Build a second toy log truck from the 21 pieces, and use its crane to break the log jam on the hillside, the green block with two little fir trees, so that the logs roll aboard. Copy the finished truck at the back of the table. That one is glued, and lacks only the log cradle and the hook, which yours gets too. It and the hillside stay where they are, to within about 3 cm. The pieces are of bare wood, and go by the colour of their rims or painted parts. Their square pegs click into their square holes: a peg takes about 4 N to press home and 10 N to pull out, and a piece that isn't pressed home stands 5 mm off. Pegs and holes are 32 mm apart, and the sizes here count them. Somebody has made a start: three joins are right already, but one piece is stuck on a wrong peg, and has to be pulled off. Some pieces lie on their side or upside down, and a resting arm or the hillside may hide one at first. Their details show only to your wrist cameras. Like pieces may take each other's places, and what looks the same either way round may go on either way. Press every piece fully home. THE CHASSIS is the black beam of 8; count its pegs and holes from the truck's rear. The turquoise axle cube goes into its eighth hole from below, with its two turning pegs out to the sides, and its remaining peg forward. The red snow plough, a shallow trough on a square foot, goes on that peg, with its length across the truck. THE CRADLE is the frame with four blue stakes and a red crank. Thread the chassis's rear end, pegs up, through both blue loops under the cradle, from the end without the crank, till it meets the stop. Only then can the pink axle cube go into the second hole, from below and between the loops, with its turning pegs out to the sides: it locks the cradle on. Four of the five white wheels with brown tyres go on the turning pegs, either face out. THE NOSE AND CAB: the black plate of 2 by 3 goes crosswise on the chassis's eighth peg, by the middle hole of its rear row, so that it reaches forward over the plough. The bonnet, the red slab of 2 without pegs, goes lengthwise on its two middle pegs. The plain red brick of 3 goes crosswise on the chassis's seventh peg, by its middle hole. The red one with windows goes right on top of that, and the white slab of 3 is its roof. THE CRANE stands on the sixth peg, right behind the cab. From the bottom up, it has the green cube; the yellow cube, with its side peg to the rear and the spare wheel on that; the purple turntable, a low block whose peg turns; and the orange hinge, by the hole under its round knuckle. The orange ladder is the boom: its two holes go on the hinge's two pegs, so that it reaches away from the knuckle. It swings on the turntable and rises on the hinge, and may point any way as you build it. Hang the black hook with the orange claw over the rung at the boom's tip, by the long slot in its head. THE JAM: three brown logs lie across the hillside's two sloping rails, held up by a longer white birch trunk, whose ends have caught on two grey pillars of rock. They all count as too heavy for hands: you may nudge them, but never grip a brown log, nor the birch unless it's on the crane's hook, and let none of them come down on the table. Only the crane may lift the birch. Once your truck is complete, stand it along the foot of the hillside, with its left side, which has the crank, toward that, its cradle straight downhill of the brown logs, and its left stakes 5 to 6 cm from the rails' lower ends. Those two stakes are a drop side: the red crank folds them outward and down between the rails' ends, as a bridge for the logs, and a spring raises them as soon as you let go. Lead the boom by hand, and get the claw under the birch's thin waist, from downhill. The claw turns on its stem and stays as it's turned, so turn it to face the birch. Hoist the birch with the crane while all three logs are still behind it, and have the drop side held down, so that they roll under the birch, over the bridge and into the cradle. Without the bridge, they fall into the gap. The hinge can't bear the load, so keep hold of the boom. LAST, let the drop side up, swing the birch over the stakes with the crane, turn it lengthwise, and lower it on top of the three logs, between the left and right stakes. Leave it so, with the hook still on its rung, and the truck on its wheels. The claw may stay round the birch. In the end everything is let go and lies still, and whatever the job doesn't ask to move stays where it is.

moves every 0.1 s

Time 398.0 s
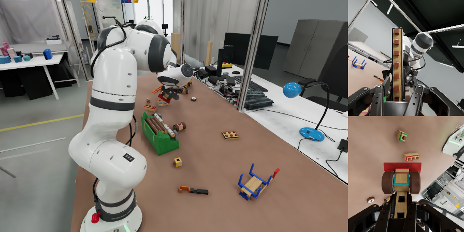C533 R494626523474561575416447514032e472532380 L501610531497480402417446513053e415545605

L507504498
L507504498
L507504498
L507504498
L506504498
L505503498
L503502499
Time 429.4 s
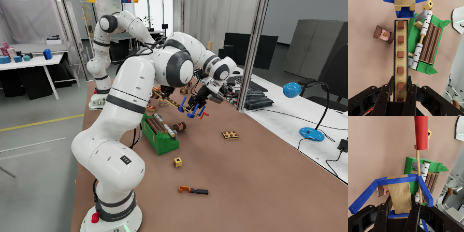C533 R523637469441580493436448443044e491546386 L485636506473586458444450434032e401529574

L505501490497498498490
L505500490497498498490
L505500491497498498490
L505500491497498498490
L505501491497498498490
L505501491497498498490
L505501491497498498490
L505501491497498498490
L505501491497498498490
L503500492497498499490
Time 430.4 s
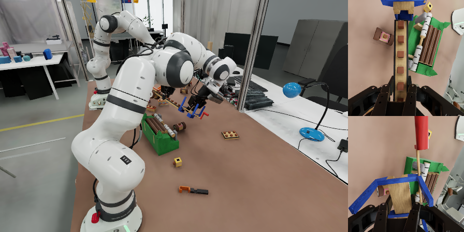C533 R523638469441580493436448443044e491547387 L486636504474586457444450434032e401529574

L502500495498498500490
hold
hold
L501500501498500500490
hold
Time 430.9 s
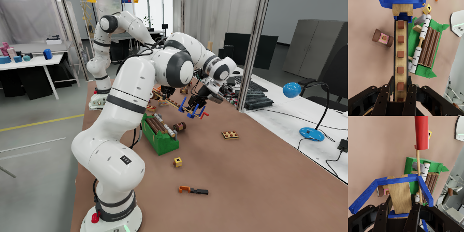C533 R523638469441580493436448443044e491547387 L486637503474586455444449434032e402530574

hold
hold
hold
hold
L499499500498501500490
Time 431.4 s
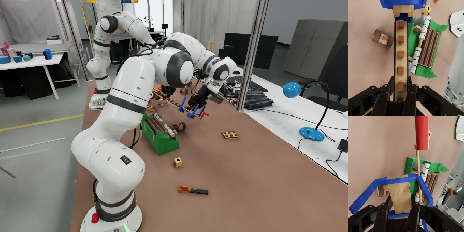C533 R523638469441580493436448443044e491547387 L486637503474585454444448435032e402530574

L497498498
L497499499
L497499499
L497500500
L497500501
L498500501
L498500501
L498500501
L498500501
L498500501
L498500501
L498500501
L498500501
L498500501
L497500501499501501490
L497500500
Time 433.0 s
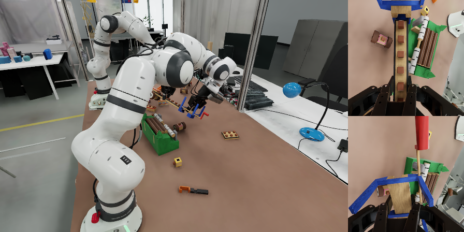C533 R523638469441580493436448443044e491547387 L486636503474584453444447436032e402530574

L497500500
L498500500
L498499500
hold
L498499500
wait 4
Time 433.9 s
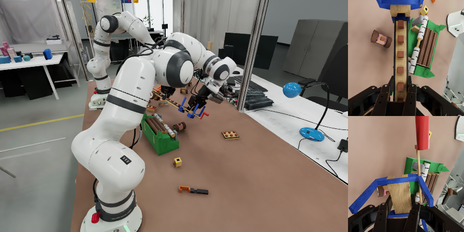C533 R523638469441580493436448443044e491547387 L486636503474584453444447437032e402530574

L500500499
L501500498
L503500497
L504500496
L505500495
L507500494
L508500494
L509500494
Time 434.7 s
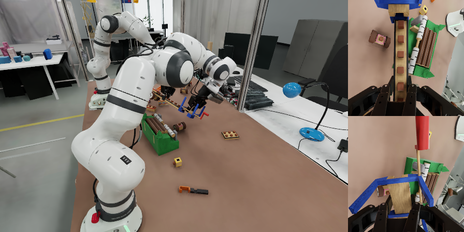C533 R523638469441580493436448443044e491547387 L486637502473584453444446437032e402530574

L509500494
L509500494
L509500494
L509500493
L508500493
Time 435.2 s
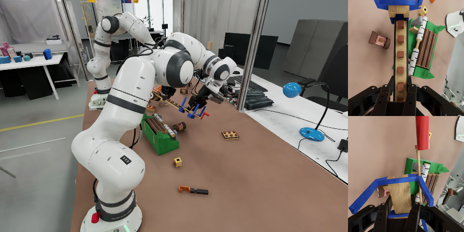C533 R524638468441581492436448444044e491547387 L487637501473583452444446438032e403531574

R498499501 L508499494
R498499501 L508499494
R498499502 L508499494
R498499502 L508499494
R498499502 L508499494
R498499502 L508499495
R498499503 L507500495
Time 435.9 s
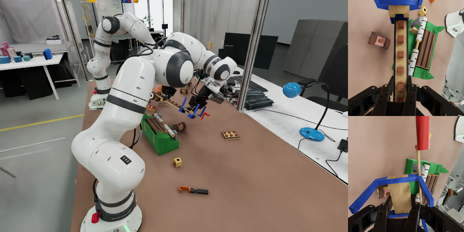C533 R524638468442581492436448444044e491547387 L487637501472583452444445438032e404532574

R497499504 L506500496
R495499505 L505500497
R495499505 L504500498
R494499506 L504499498
R494499506 L504499499
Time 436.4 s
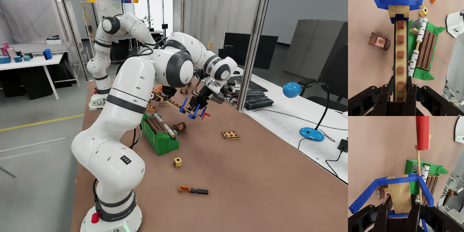C533 R525638467442581492435448444044e491547386 L488637500472584453444446437032e405532574

R494499506 L503500499
R493499506 L503500499
R493499506 L503500499
R493499507 L503500499
R493499507 L503500499
R493499507 L503500499
R493499507 L503500499
R493499507 L503500499
R493499507 L503500499
R493499507 L500500503
R493499507 L498500507
R493499507 L496501509
R493499507 L494501512
R493499507 L494501512
R494499506 L492501513
R494499506 L491500515
R495499506 L490499516
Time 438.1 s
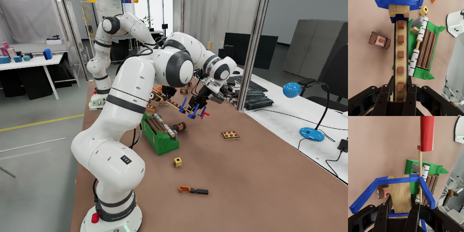C533 R524638467442581491436448444043e491547387 L487637501472584453444446437032e405532574

R496499505 L489499517
R497499504 L490499516
R498499504 L491499515
R500499503 L492499514
R501500502 L493500513
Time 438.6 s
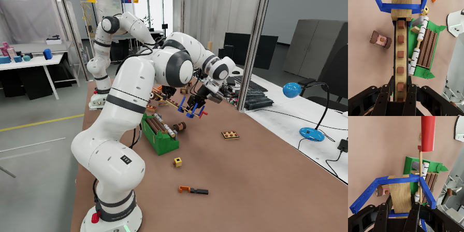C533 R522637469441580492437448443043e491547387 L487637502472584453444446437032e404531574

R505501498 L490500511
R506502496 L491501509
R508503494 L492503507
R508504494 L493503506
R509504493 L493504506
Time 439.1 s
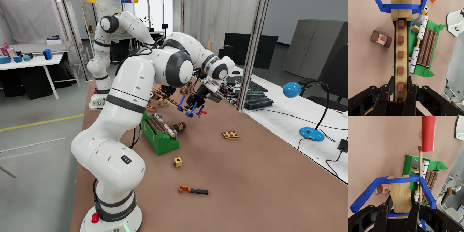C533 R521637470440580493437448442043e491547387 L486636503473584453444447437032e402530575

R509504493 L493504506
R509504493 L493504506
R509504493 L493504506
R509504493 L493504506
R508504493 L494503506
R508504494 L494502505
R506504495 L496501502
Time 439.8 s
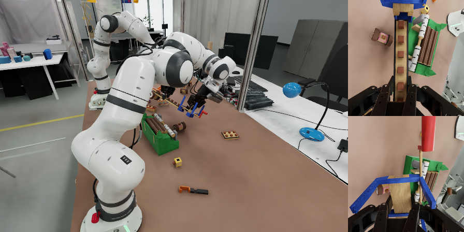C533 R522637470440580493436448443043e491547387 L485637505474584453444447436032e401529575

R505504496 L496501499
R504504496 L497501498
R504504496 L497501497
R504504496 L497501497
R504504496 L498501497
R504504496 L498501497
R504503497 L498501497
R503503498 L497501497
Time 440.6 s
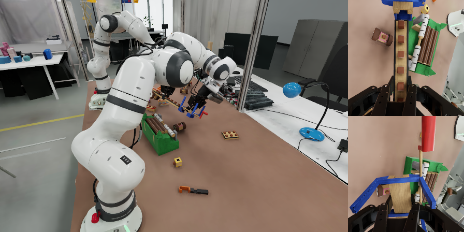C533 R523637469441580493436448443043e491547387 L485636505474584453444447436032e401529575

R502502499 L498501497
R501502500 L498501497
L498501497
L498501497
L498501497
L498501497
L498501497
L498501498
hold
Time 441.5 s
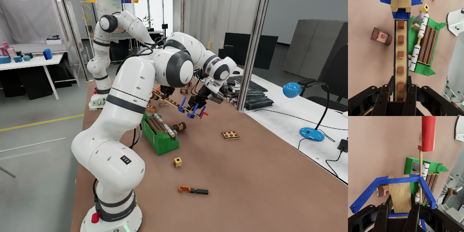C533 R523637469441580493436448444043e491547387 L485637505473584453444447437032e401529575

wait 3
L501500498
L502500497
L503500496
L504500496
L505500495
L505500495
L506500496
L506500496
L506500497
L506500497
L506500497
L506500497
L506500497
L506500497
L505501497
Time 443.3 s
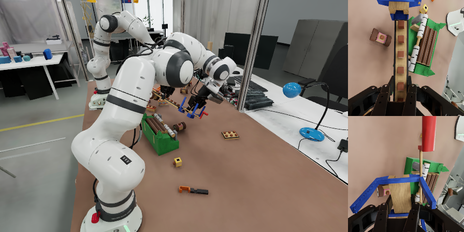C533 R523638469441580493436448444043e491547387 L485636504473584453443447437032e401529575

L504502497
L502502498
L502502498
L501501499
L501501499
L501501499
L501501499
L501501499
L501501499
hold
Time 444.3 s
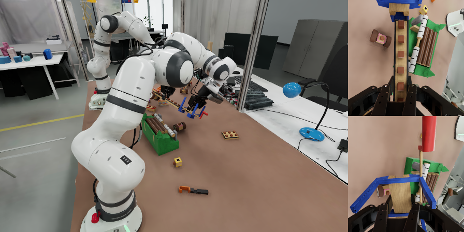C533 R523638469441580493436448444043e491547387 L485637503473584452444446437032e402530575

L501500500
L501499500
hold
hold
hold
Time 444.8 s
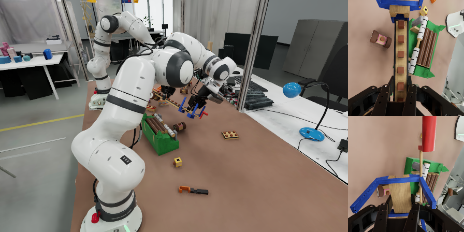C533 R523638469441580493436448443043e491547387 L486636503473584452444446437032e402530574

L499500502
L499500502
L499500502
L499500502
L499500502
L499500502
L499500502
L499500502
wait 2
L500499499
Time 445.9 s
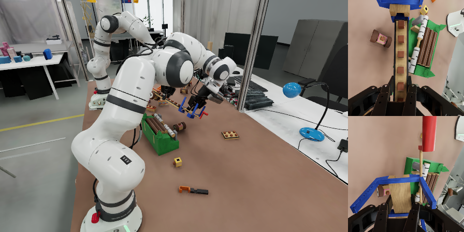C533 R523638469441580493436448443043e491547387 L486636503473584453444447437032e402530574

L502500498
L503500497
L504501496
L504501495
L504501494
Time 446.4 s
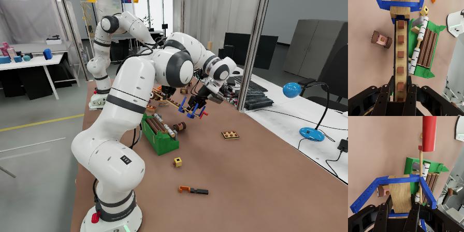C533 R523638469441580493436448443043e491547387 L487636503473584453444447437032e403531574

L504501494
L504501494
L504501494
L504501494
L504501493
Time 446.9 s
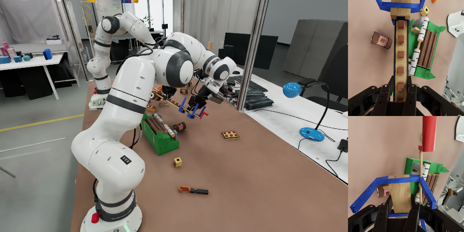C533 R523638468441581492436448443043e491547387 L488637502473584453444447437032e404531574

L505501492
L505501492
R499499502 L504501492
R498499502 L504501493
R498499502 L503501493
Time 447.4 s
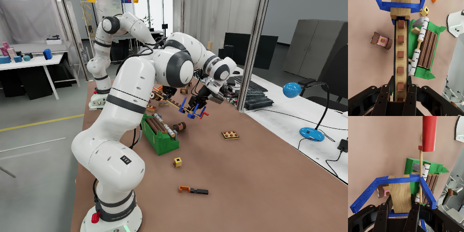C533 R524638468441581492436448443043e491547387 L488637502472584453444447437032e404532574

R498499502 L503501493
R498499502 L503501493
R498499502 L503501493
R498499502 L503501493
R498499502 L503501493
R498498502 L503501493
R498498502 L503500494
R497498503 L503500494
R497498503 L502500495
R497498503 L502500495
R496498503 L502500495
R496498503 L502500495
R497498503 L502500495
R496498503 L502500495
R496498503 L502500495
R496498503 L502500495
R496498503 L502500495
R497498503 L499499498
R496498503 L496499501
R496498503 L494499503
R496498503 L492499506
R497498503 L492499506
R497498503 L490499508
R497498503 L488499510
R497498503 L487498511
R497498503 L487498512
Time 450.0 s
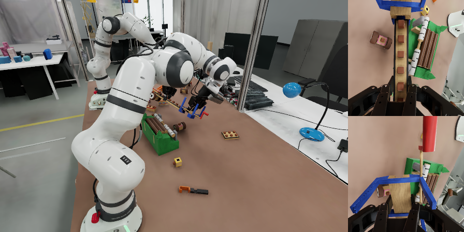C533 R523638468441581492436448443043e491547387 L488637502472584454445446436032e405532574

R499499501 L488497511
R502500498 L489496511
R504500497 L489497511
R504500496 L490497511
R504501496 L490497511
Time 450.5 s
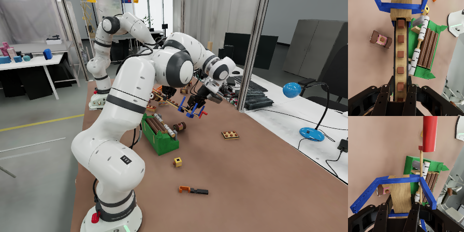C533 R522637470441580493437448443042e491547387 L487637502472584454445446436032e404532574

R504501496 L490497511
R504501496 L490497511
R504501496 L490497511
R504501496 L490497510
R504501496 L491498507
R504502495 L493500504
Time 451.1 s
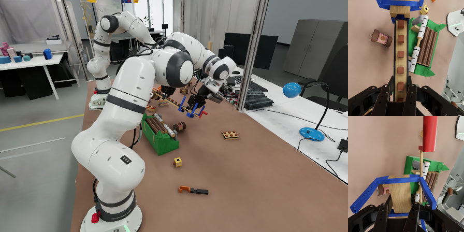C533 R523637470441580493436448443043e491547387 L486636504473584453444447437032e402530575

R503501496 L495502502
R502501496 L496505500
R501501497 L496506500
R501501497 L497506500
R501501497 L497505500
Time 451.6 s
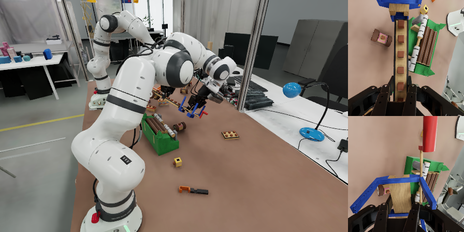C533 R523637469441580493436448443043e491547387 L485635504474584453443447437032e401529575

R501501497 L497505500
R501501497 L497504500
R501501497 L497504500
R501501497 L497504500
R500501497 L497504500
R500501497 L497505500
R500501498 L498504500
R499501498 L499503500
R499501498 L499502499
hold
hold
R499501498
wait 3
L501501498
L502500497
L503500497
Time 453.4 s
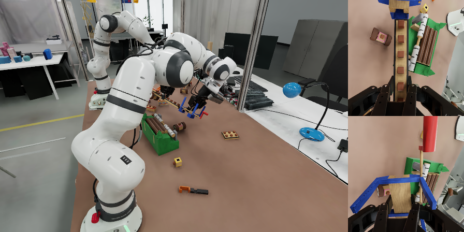C533 R523638469441580493436448444043e491547387 L485636504473584453444447437032e401529575

L504500496
L505501496
L505501496
L505501496
L505501497
L505501497
L505501497
L505501497
L503502497
L502502498
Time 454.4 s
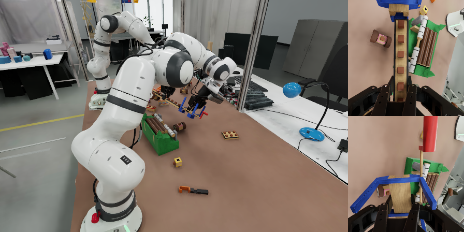C533 R523638469441580493436448444043e491547387 L486636503474584452444446437032e402530575

hold
hold
hold
L501500499
L503500498
L503500497
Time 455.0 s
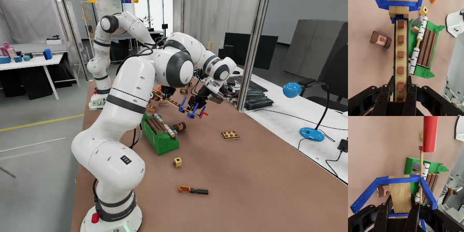C533 R523638469441580493436448444042e491547387 L486636502474584452444446437032e402530575

L503501497
L503501498
L503501498
L504501497
R499499502 L505500497
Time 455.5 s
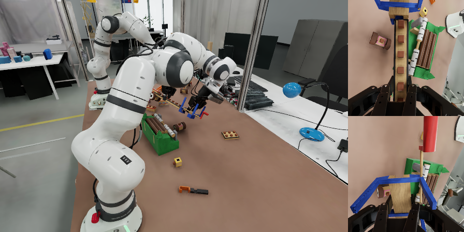C533 R524638468442581492436448443042e491547387 L487637502473583452444446437032e403531574

R499498502 L505500496
R498498503 L506500496
R498498503 L506500495
R497498504 L507500495
R496498504 L506500496
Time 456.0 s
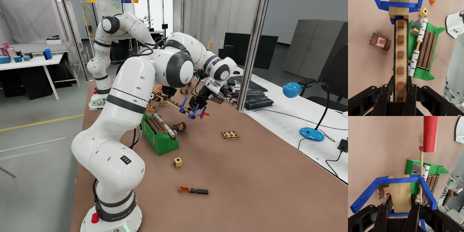C533 R524638468442581492436448443042e491547387 L488637501473583452444446437032e404531574

R496498505 L505500496
R496498505 L505500496
R496498505 L505500496
R496498505 L505500496
R496498505 L505500496
R496498505 L505500496
R496498505 L505500496
